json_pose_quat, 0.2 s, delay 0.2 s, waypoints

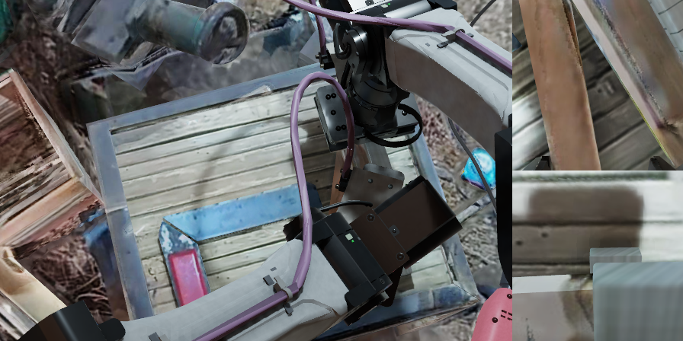R 355 -127 33, 1 3 -100, 15 -99 -3, 46. L 207 -96 60, 28 -18 -94, -40 -91 6, 39. Camera 59 23 799, 32 -3 -95, -10 -100 0
{"right": {"position": [0.355, -0.127, 0.033], "rotation": [0.013, -0.997, -0.077, -0.006], "gripper": 0.046}, "left": {"position": [0.207, -0.096, 0.060], "rotation": [0.063, 0.965, -0.199, 0.157], "gripper": 0.039}}

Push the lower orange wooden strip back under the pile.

{"right": {"position": [0.356, -0.129, 0.034], "rotation": [0.009, -0.997, -0.081, -0.012], "gripper": 0.040}, "left": {"position": [0.198, -0.081, 0.026], "rotation": [-0.006, 0.987, -0.122, 0.100], "gripper": 0.038}}
